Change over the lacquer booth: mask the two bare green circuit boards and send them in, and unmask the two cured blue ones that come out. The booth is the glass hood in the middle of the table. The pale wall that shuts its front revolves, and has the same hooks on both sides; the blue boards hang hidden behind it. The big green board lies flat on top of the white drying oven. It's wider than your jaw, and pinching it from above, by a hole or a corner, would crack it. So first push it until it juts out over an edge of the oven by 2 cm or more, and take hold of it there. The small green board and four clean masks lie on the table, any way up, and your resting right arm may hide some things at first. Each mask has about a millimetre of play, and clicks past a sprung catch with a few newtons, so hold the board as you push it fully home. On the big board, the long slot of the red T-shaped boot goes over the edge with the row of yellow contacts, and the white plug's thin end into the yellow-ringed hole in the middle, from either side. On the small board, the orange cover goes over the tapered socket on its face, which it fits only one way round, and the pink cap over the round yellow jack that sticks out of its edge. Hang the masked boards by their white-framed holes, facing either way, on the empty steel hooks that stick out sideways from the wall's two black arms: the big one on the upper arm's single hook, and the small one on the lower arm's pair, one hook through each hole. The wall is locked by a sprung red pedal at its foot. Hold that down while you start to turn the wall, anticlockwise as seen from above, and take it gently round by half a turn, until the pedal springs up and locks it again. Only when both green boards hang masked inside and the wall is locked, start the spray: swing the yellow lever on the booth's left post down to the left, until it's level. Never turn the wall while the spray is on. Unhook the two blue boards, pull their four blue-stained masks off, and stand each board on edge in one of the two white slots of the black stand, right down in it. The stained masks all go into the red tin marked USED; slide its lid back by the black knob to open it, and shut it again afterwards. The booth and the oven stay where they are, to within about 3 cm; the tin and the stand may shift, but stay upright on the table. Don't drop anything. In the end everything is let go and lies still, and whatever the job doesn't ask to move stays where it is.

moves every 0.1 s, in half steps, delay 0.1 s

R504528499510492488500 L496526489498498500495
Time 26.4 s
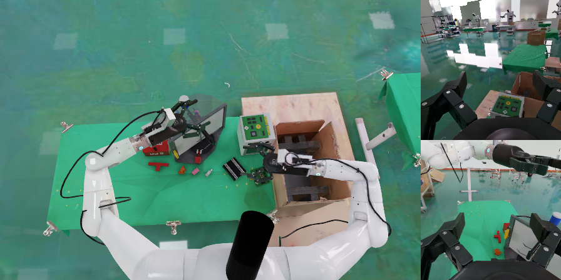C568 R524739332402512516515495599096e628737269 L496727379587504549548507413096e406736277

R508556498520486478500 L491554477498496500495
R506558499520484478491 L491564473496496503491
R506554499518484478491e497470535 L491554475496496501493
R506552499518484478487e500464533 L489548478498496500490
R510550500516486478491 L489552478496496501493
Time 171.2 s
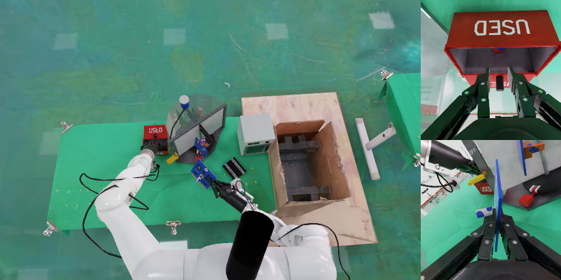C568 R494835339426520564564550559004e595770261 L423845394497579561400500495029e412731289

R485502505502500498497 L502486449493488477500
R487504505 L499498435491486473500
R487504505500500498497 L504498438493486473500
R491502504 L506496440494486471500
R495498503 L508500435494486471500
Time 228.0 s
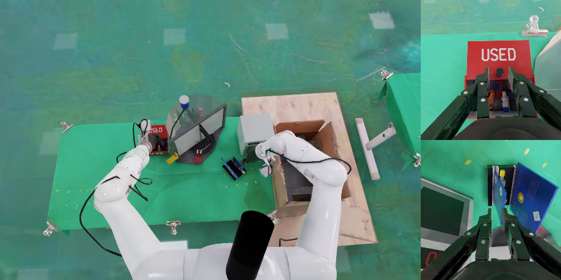C568 R541835361477596514421489440017e596718309 L421838401496580560600500506031e416723296

hold
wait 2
L501510504
L501520506
L503522504
L501520504
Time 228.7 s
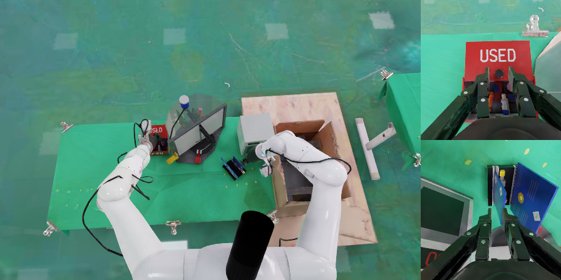C568 R541835361477596514421489440017e596718309 L422841402497579561600500505031e418725297

L499516504
L502516502
L503514504
L503514504
L501512504
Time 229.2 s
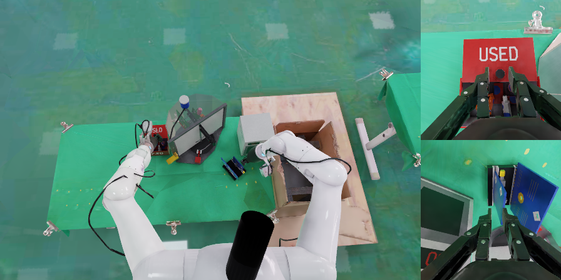C568 R541835361477596514421489440017e596718309 L421844404496579561600501505031e421728298

L501512504
L502508502500500498469
L502504500500500498469
L500502498500498498481
L498502498500498500487
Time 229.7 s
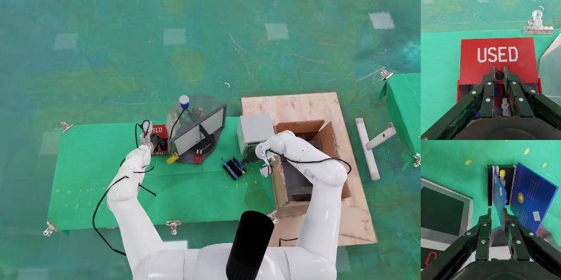C568 R541835361477596514421489440017e596718309 L422846404497579561600500505014e423731298

L500502498500500500487
L500502498500502500487
hold
hold
hold
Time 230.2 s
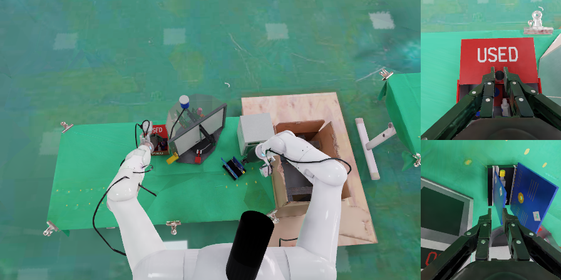C568 R541835361477596514421489440017e596718309 L422846404497579561600500505014e422731297

hold
hold
L500502488
L502504477
L501502463
L503502453
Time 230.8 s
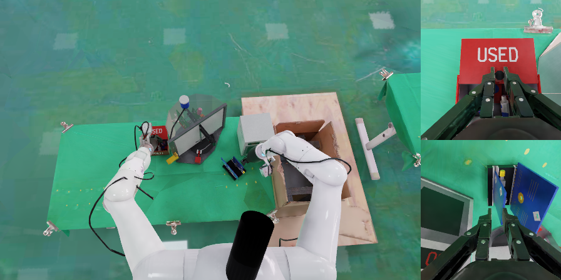C568 R541835361477596514421489440017e596718309 L422846401498579561600497507014e419730295

L501502453499504504490
L500502459
L501502465
L500504471
L501504475
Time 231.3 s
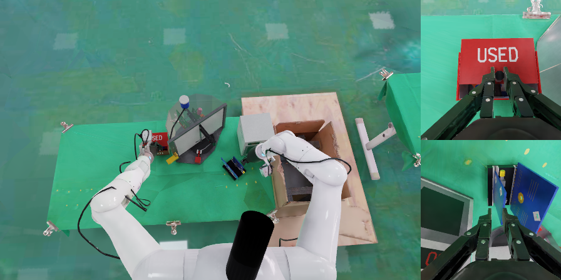C568 R541835361477596514421489440017e596718309 L422846391497579561600499506014e411730288

L502504477
L500504482
L501504484
L500504482
L500504482
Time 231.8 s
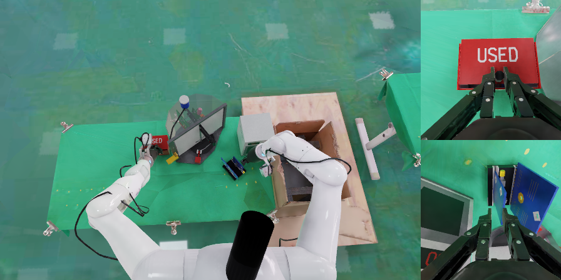C568 R541835361477596514421489440017e596718309 L422846387497579561600499506014e408731284

L501504484
L501504484
L500504488
L499504494
L499504496
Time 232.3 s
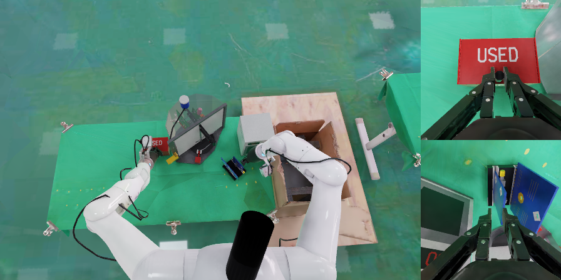C568 R541835361477596514421489440017e596718309 L423846385497579561600499505014e407731282

L499502496
L499504496
L499504496
L499502496
L499502496
L499502496
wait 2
L500502498498500500515
L500502498498500500515
L500500502500502502512
L502490512
L504492509
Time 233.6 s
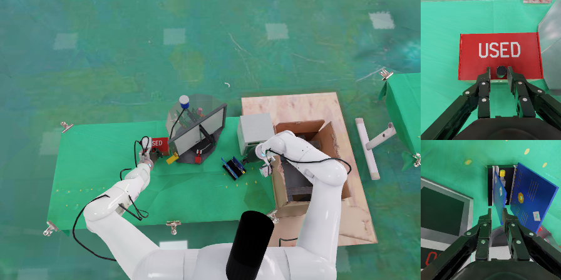C568 R541835361477596514421489440017e596718309 L422847383497580560600500505027e407731282

L504494507
L504494507
L503498504
hold
L499482496
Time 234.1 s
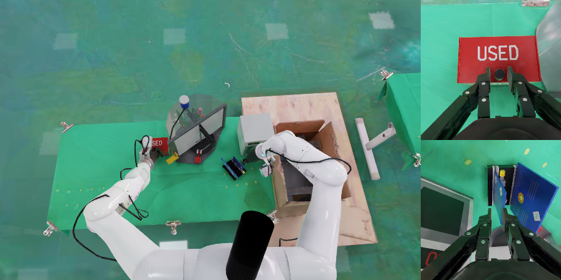C568 R541835361477596514421489440017e596718309 L423846384497580561600500505027e406731282

L500466490
L496458489
L495460487
L496474493
L496490499
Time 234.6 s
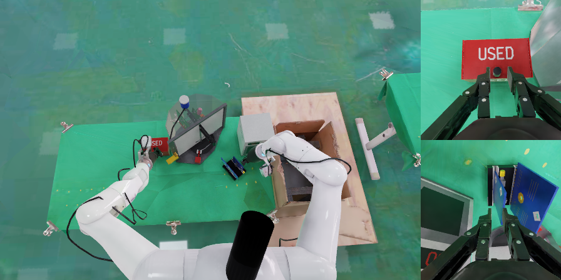C568 R541835361477596514421489440017e596718309 L423838381497579561600500504027e403727280

hold
hold
hold
hold
hold
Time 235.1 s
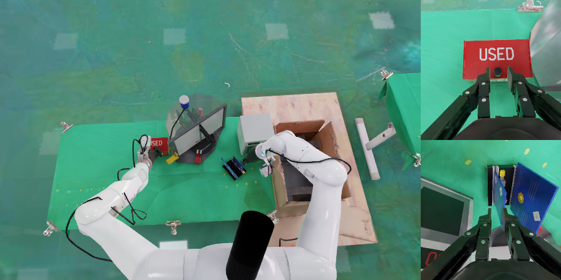C568 R541835361477596514421489440017e596718309 L423838381497579561600500505027e403726280

hold
hold
hold
hold
hold
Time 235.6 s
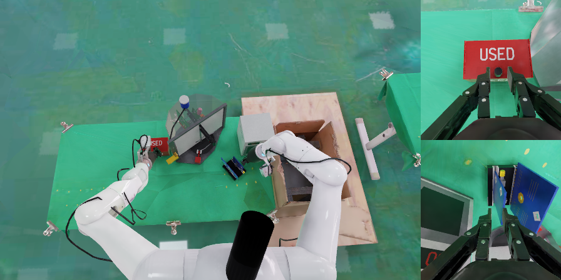C568 R541835361477596514421489440017e596718309 L423838381497579561600500505027e402726280

hold
hold
hold
hold
hold
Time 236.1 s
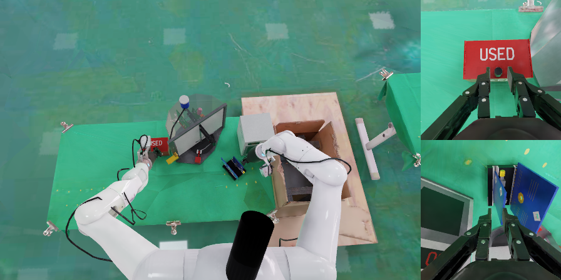C568 R541835361477596514421489440017e596718309 L423838381497579561600500505027e402726280

done
